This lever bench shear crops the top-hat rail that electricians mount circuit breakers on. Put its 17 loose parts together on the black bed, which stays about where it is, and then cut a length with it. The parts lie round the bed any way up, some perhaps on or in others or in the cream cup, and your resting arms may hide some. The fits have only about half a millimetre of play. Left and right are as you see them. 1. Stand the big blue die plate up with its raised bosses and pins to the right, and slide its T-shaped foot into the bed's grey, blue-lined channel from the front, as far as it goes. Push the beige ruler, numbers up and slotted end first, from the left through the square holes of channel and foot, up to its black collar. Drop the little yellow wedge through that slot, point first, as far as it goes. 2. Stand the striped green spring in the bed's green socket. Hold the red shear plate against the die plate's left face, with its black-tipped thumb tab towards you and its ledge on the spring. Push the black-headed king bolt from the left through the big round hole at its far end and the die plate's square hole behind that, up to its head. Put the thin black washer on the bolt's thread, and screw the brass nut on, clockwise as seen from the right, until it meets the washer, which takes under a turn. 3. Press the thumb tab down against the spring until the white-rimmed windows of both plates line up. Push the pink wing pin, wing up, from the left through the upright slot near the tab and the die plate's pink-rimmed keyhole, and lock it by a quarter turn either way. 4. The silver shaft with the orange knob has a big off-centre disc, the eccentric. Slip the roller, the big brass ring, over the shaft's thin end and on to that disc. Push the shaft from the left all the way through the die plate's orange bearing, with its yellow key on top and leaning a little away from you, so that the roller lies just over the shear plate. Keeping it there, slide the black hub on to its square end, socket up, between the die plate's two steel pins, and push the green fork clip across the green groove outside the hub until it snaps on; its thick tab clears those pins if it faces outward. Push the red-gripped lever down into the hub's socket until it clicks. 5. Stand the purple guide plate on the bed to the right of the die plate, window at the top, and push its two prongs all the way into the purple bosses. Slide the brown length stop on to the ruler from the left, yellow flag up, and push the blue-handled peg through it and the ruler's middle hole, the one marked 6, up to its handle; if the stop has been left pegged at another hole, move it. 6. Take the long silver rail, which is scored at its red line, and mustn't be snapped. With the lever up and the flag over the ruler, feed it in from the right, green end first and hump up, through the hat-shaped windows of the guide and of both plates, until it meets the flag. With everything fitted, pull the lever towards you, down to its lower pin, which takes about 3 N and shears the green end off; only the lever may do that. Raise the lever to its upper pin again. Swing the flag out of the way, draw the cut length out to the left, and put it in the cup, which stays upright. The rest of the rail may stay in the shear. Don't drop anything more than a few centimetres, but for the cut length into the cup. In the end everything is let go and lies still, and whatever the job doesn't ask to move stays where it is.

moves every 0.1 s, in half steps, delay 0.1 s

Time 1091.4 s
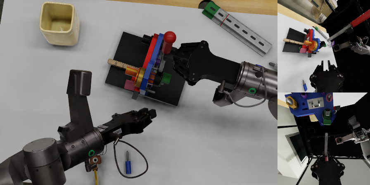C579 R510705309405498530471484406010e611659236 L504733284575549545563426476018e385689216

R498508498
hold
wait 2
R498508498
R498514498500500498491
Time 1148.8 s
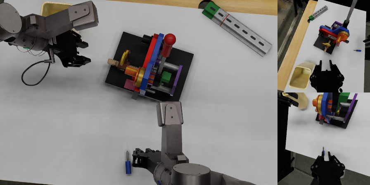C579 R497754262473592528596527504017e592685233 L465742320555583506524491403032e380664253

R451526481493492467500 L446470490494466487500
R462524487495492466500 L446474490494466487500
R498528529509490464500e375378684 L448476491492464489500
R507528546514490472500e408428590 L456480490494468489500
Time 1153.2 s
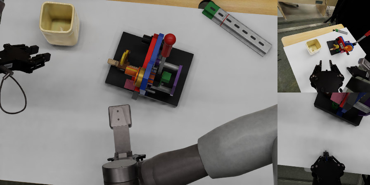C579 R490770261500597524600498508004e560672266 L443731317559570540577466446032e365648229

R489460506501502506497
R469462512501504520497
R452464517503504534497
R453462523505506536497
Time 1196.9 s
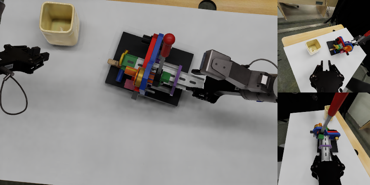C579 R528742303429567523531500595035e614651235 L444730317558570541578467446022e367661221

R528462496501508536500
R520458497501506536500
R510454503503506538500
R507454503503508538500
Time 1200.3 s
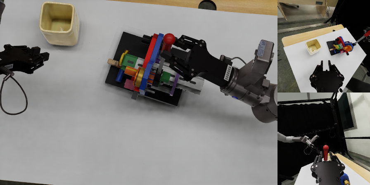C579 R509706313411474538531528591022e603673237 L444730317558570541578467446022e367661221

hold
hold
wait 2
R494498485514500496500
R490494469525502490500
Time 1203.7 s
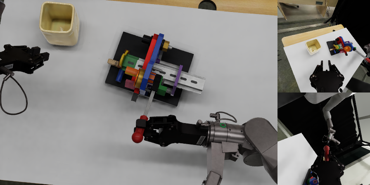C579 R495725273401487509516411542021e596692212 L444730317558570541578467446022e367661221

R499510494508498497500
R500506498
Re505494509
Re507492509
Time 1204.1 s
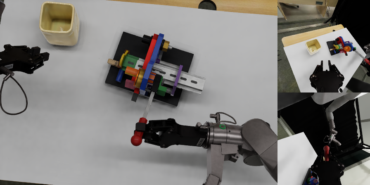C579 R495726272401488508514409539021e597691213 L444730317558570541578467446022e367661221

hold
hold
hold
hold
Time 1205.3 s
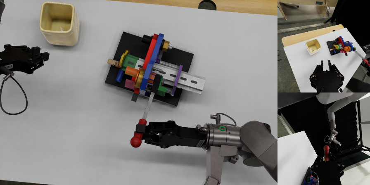C579 R495728272401489509514407533021e597690214 L444730317558570541578467446022e367661221

R499512492507498495500
R499510494508498497500
R497512494510498497500
R497512496508500497500
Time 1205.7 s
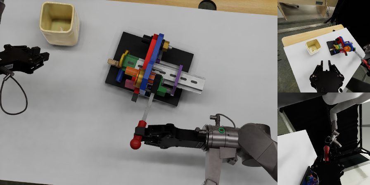C579 R495731271401491507510404527021e598689216 L444730317558570541578467446022e367661221

R497510496508500499500
R497512496510500497500
R495512497508500497500
R495510495508500497500
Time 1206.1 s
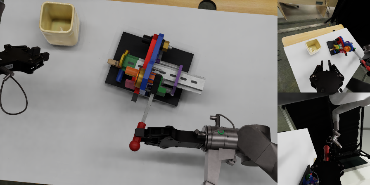C579 R495733271401493508509403521021e598689216 L444730317558570541578467446022e367661221

R495514495510498497500e499498510
R497512494508498497500e499498510
R497516494507498495500
R500500500500500500500
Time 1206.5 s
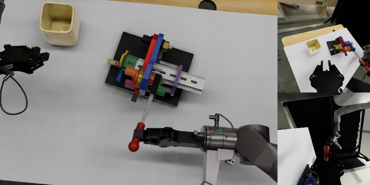C579 R494734271401493507508401515021e597689217 L444730317558570541578467446022e367661221

R500500500500500500500
hold
R500504498
hold
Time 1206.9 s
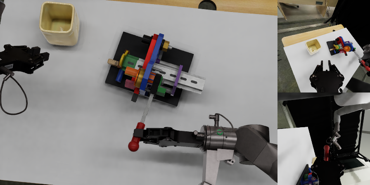C579 R494733271401492507509401515021e598689217 L444730317558570541578467446022e367661221

hold
R500488500484498502500
R502474500469498507500
R505460507463498511500
R506456511463500511500
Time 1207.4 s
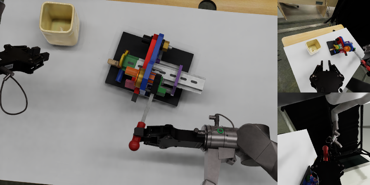C579 R495730271401490508512406533021e598688217 L444730317558570541578467446022e367661221

R507454519465500513500
R507452523465498513500e515478522
R508456527465500513500e519472532
R510458527467498511500
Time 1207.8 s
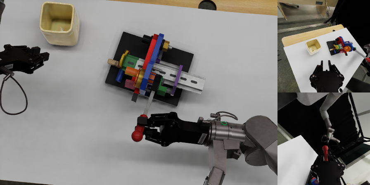C579 R496720276402483512521420557021e601685220 L444730317558570541578467446022e367661221

R510462527465498511500
R511460533465498513500
R513464533465498513500
R513468536467498511500
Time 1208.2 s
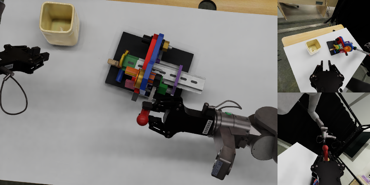C579 R499713283404478517527441576021e603680226 L444730317558570541578467446022e367661221

R514472538467498511500
R512472539465498513500
R514478540465498511500
R512480543467498511500
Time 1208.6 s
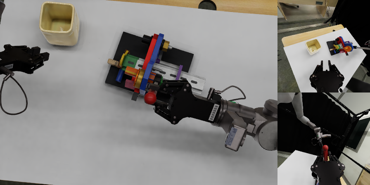C579 R502708291406475523531467589021e605673234 L444730317558570541578467446022e367661221

R512482545467498511500
R512486543467498511500e496492515
R505492523483498507500e499510492
R508494525483500508500
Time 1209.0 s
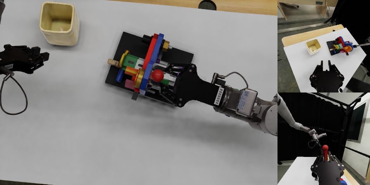C579 R504705299407474527531487594021e604670239 L444730317558570541578467446022e367661221

R510498531475500510500
R508496529479500507500e499510490
R504496516490500503500e501516482
R508496515491502505500
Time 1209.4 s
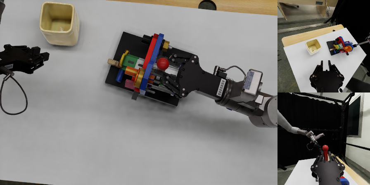C579 R506705304408474530531502595021e604671238 L444730317558570541578467446022e367661221

R507500517489502506500
R505500518489502506500
R502498514488500504500
R504498514488500504500
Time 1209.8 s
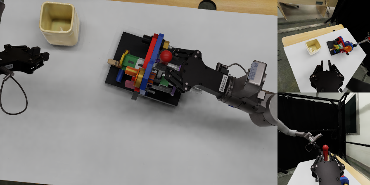C579 R507706306409474533531512594021e603673236 L444730317558570541578467446022e367661221

R505496518491500505500e499512490
R504496514494500503500e498514488
R503496508
R500498500
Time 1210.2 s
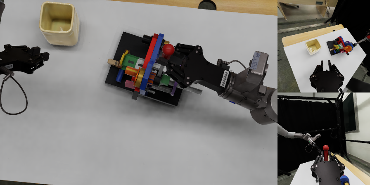C579 R508706309410474534531516594021e603674235 L444730317558570541578467446022e367661221

hold
hold
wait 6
R503498506494502503500
R504498512491502505500
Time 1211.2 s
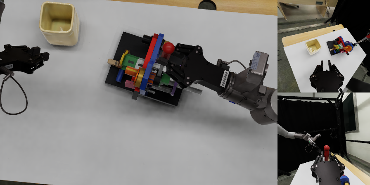C579 R508705309410474535531518593021e603674235 L444730317558570541578467446022e367661221

R506500513491500505500
R506502515490500503500
R504504516488502504500
R504504514488500504500
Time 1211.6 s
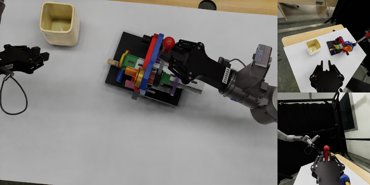C579 R509705312411473538531526591021e603675235 L444730317558570541578467446022e367661221

R502504514490500503500
R504504516490500503500
R501502508494500503500
R501500504
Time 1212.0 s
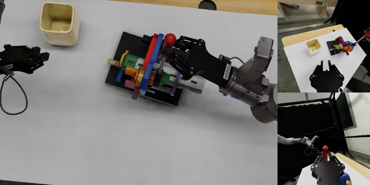C579 R510706314412474539530532590021e603675236 L444730317558570541578467446022e367661221

hold
hold
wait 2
R498500502498500500519 L507504503503506493500
R498500502500500500519 L513508504508510489500
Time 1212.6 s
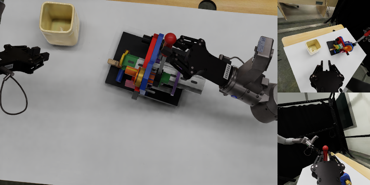C579 R510706314412474539530533590027e603675235 L445730317561568541576466444022e368663221

R508504497500500500512 L530526510510512484490
R517506493 L548538513512516482490
R517506493 L536528511506508487493
R521506493 L536526513507506489493
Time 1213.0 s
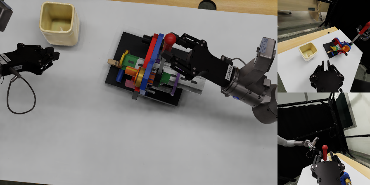C579 R512707313412474539530533590039e603675235 L451736318571559539567463436013e372671223

R525508488 L551532515510510486494
R529512488 L560540512508510485500
R531514488493504491500 L561538514508510487494
R535514489486508484500 L562536511508510487495
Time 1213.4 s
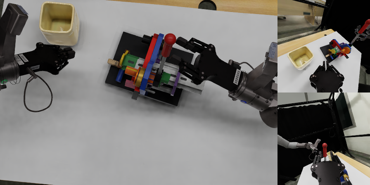C579 R517709312412476541532534588039e606673232 L462743321579549538558462428000e378680226

R534512485483506482500 L566534511508510487500
R521506491493502491500 L539522506505506493500
R527512490490504487500 L543516502505506491500
R541522488481508480500 L557518502510510486500
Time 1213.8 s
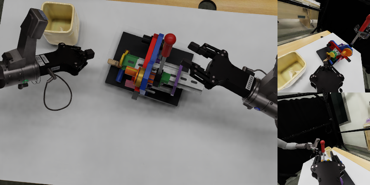C579 R522711310412489546539539583039e612666227 L472747323584541536551462423000e386688230

R541516490486508484500 L556520496508510487500
R545518490485508482500 L548512493505506491500
R557532486478510477500 L549504489503506493500
R541518492486508484500 L535502491501504496500
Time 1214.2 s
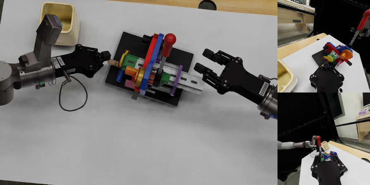C579 R532717308416509553551543574039e617659221 L483750321589533532544462418000e392692232

R541518492486508484500 L512500498e512510496
R553528488479508479500e516470459 L500500500
R544520494488506484500e510480468
R542518494488508484500
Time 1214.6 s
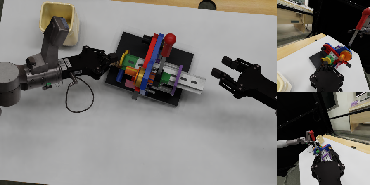C579 R541721307420524556560544567039e620653214 L484750321589533532543462418000e394694232

R547530491479510479500
R538516497488508486500
R530510498490506485500
R532516495485506482500
